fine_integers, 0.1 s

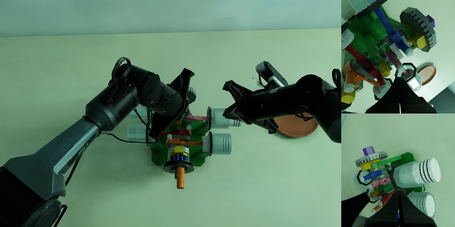R 348 -125 182, 25 55 -80, -39 -70 -60, 0. L 350 -15 187, 20 -40 -90, 78 -49 39, 0. Camera 18 12 855, 44 0 -90, -2 -100 -1
34807,-12488,18171,-24280,6166,-1485,0,35043,-1519,18694,23771,12419,-121,0

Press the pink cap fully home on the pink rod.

35829,-14661,17474,-23496,6814,-1182,0,35317,-544,18984,24540,11634,656,0
